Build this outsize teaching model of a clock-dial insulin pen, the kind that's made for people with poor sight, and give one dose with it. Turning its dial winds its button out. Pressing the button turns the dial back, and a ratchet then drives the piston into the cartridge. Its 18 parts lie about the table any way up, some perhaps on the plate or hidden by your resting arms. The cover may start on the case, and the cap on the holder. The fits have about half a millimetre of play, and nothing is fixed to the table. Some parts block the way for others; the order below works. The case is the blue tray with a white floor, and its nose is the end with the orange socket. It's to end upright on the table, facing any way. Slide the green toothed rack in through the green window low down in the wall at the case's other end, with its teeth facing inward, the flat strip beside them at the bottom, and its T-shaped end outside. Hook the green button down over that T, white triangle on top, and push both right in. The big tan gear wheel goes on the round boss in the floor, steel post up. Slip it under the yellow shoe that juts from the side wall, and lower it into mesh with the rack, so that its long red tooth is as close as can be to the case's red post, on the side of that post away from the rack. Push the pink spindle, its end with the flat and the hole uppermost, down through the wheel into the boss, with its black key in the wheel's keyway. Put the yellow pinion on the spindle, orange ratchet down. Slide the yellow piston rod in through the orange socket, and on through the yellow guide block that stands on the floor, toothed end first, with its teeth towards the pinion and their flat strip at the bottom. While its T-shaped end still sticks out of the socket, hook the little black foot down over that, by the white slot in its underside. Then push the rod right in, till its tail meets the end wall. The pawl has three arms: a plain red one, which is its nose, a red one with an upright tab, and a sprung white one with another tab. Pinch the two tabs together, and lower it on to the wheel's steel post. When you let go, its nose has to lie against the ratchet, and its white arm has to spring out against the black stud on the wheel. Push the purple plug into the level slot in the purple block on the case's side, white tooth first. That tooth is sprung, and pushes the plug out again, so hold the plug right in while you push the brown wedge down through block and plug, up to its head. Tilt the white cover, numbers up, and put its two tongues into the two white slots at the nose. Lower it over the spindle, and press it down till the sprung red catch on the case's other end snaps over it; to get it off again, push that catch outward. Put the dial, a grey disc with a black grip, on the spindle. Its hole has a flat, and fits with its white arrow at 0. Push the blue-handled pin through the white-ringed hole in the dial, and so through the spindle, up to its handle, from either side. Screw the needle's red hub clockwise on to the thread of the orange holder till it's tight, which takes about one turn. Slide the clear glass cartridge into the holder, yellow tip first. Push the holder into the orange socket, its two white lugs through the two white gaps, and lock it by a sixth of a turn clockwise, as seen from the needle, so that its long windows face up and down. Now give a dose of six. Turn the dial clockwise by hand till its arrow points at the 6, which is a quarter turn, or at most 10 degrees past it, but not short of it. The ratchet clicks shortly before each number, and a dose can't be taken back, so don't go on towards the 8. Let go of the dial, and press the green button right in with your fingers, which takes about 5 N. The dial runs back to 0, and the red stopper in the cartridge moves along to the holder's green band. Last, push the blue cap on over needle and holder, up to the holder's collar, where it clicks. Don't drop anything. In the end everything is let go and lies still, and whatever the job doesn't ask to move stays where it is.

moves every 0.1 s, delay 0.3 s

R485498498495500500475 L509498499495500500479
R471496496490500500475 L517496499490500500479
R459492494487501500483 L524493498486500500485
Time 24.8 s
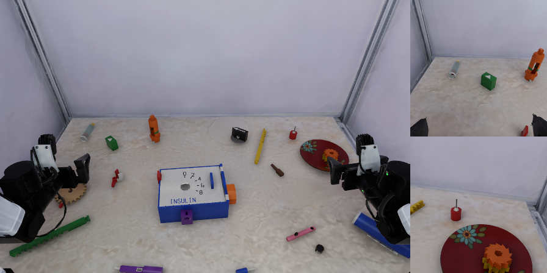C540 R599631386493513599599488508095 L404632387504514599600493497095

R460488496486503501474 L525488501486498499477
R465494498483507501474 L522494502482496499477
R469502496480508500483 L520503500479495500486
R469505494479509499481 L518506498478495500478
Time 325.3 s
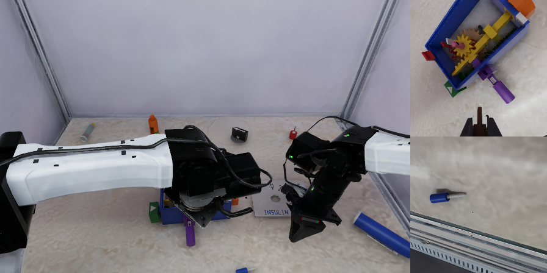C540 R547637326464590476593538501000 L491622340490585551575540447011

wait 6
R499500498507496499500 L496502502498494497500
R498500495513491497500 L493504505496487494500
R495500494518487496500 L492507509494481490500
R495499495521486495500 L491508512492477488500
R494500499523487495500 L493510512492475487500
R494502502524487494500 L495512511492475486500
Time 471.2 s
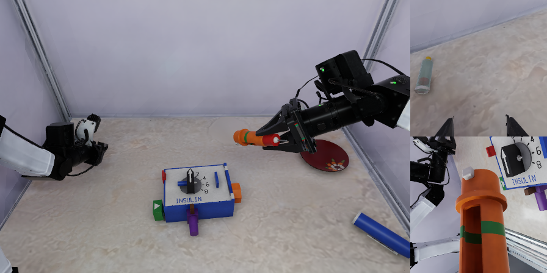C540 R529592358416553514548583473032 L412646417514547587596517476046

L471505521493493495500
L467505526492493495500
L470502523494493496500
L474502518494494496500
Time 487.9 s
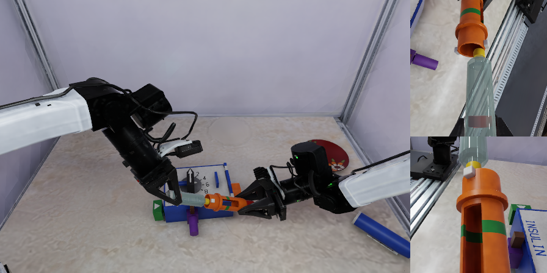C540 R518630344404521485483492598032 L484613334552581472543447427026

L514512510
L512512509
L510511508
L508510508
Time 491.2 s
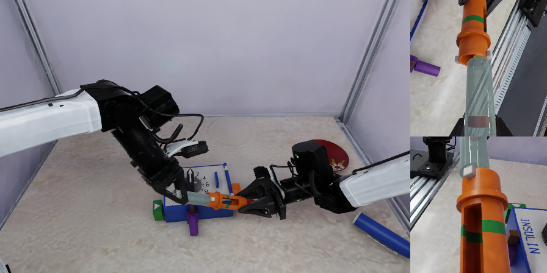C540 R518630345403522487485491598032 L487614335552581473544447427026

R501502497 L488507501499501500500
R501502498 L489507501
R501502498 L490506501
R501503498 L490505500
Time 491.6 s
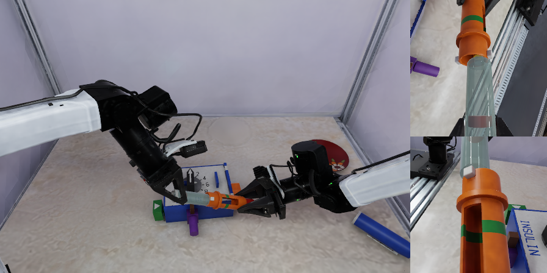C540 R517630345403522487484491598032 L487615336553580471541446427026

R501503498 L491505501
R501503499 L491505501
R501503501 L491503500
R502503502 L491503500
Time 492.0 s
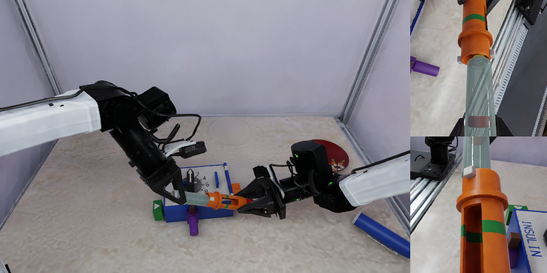C540 R517630344403522485483491598032 L486615336553579470541445427026

R501502502 L491502500
R501502502 L491502499500499503500
R501502502 L492501499500499503500
R501502502 L494501499499499503500
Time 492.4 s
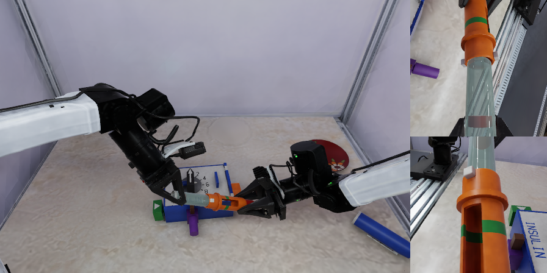C540 R517630344404522484482492598032 L486616336555578470539444426026

R501502502 L496501499
R502503502 L498500497
R501503502 L498500497
R501503502 L498500498
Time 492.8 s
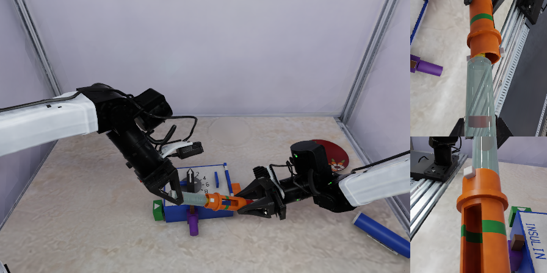C540 R517629344404521484482492598032 L485616337554579471540446426026

R501503502 L499499498
R501503502 L499499498
R501503501
R501503501
R501503501
R501503501
R501503501 L499497497500499501500
R501503500 L500495496500499502500
R501502500 L501493495500498503500
R501502499 L501490494500498503500
R501502499 L502492496
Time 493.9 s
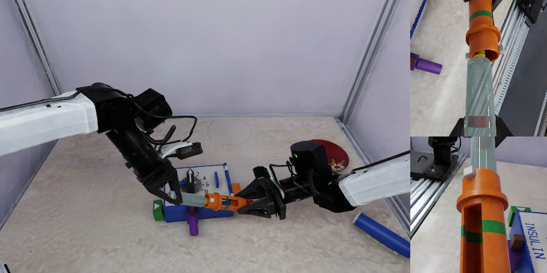C540 R517629344404522484482491598032 L484616336554579470540445427026

R501502499 L503494497
R501502499 L504496498
R500502498 L505496498
R500502498 L505496498
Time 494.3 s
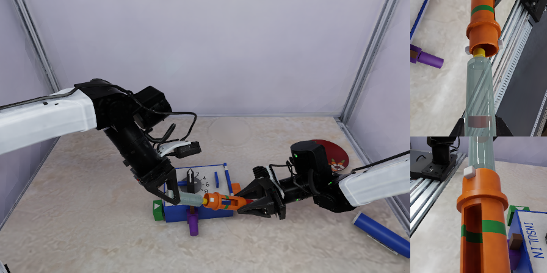C540 R517630344404522485483491598032 L483615336551581471544447428026

R501502498 L505496498
R501502499 L505496498
R501502499 L504496499
L504496500501501497500
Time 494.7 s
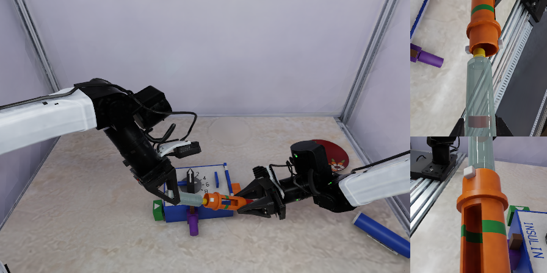C540 R517630344404522485483491598032 L483615335550581471545447428026

L504496500501501497500
L504496500501501497500
L503496500
L503497500
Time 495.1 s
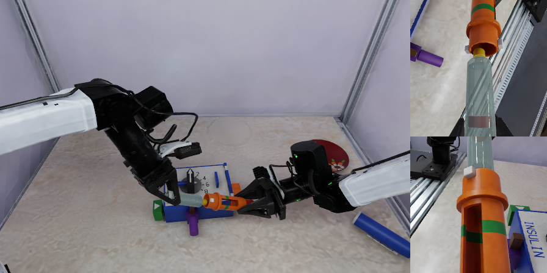C540 R517630344404522485483491598032 L483615335550582472546447428026

L503497500
L503497500
L503498500
L503498500
L502498500
L502498500
L502498500
L502499500
L502500500
hold
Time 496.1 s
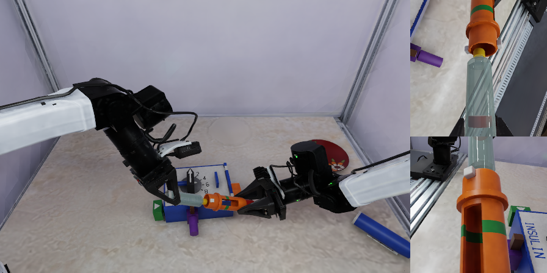C540 R517630344404522485482491598032 L483614335550582472545447428026

hold
hold
hold
hold
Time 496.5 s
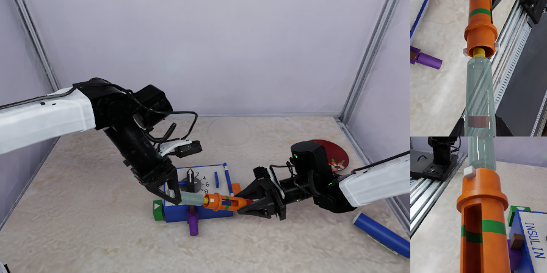C540 R517630344404522485482491598032 L484614335551581472544447428026

L502502500
L505503501501501499500
L506504501
L506505502
L507507502
L508508502
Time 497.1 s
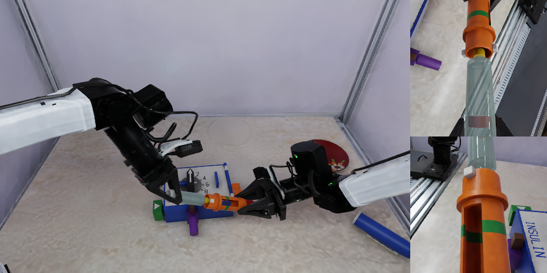C540 R517630344404522485482492598032 L485614335552581472544447427026

L507509501
L509510502
L511511504
L511511505
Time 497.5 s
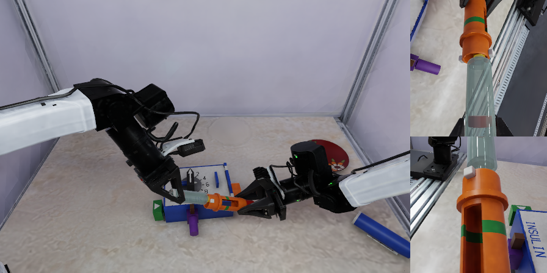C540 R517630344404522484482492598032 L486613335553580473542447426026

L510511505
L507508505
R499499502 L507508505
R499499502 L507508505
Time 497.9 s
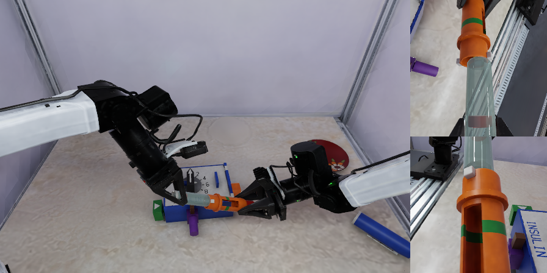C540 R517630343404522484482492598032 L487614335553580472541447426026

R499499502 L507508505
R499498502 L507507505
R499496502 L506505505
R498494502502500502490 L504503504
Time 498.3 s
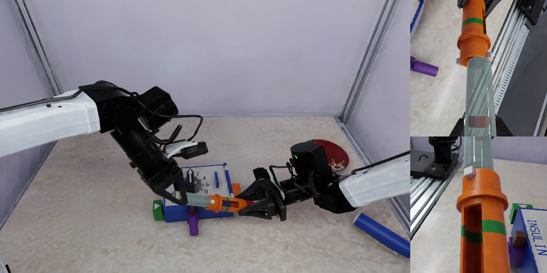C540 R518631343404522484482493598032 L487615335552580472542447426026

R497492502503500503490 L504501503
R496492501503499503490 L503501502
R496492501503499503490 L503500502
R497492501503499503490 L503501502
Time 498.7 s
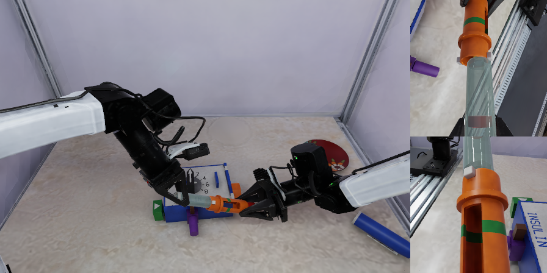C540 R518632344404524485483495598032 L488616335552581471544446428026

R497492501503499503490 L503501502
R497492501503499503490 L503501502
R497492501503499503490 L503501502
R497492501503499503490 L503500502
R497492501503499503490 L503500502
R497492501503499503490 L503501502
R497492501502499502490 L503501502
R497493500502499502490 L503501502
R497493500502499502490 L499499501
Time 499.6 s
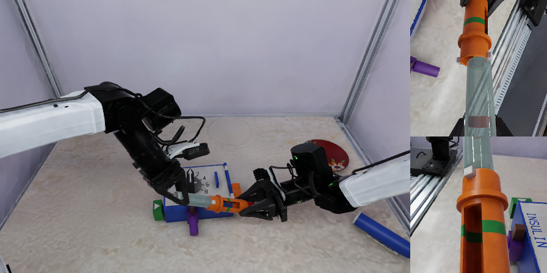C540 R518632344404524485484495598032 L488616335551581472544447428026

R497493501502499502490 L495497501
R497493501502499502490 L495497501
R497493501502499502490 L492496500
R497493501502499502490 L489495500
R497493500502499502490 L487494499
R497494500 L487496499500501499500
R498496499 L487499499
R499497499 L487502499498501499500
R500498499 L488504498
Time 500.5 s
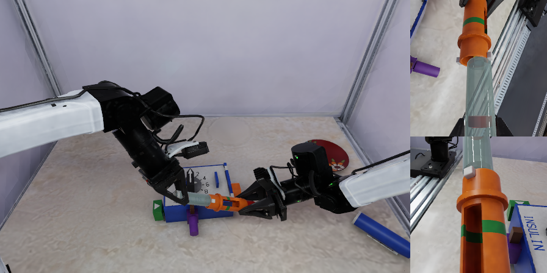C540 R518631344404523486484492598032 L488615336552580472543447427026

L488506498497501499500
R500500498 L488508498497502500500
R501501498 L488507499
R501501498 L489506498
